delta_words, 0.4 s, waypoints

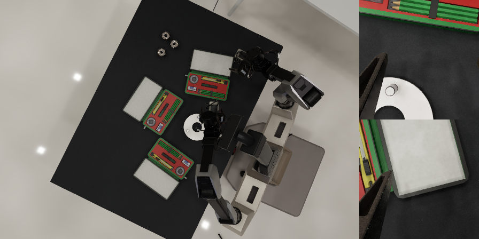R 275 1351 360, -60 74 30, 44 0 90, 79. L 158 1343 127, 3 74 67, 100 -1 -4, 79. Camera 1464, 0 100 6, 100 0 0

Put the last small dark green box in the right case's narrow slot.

done
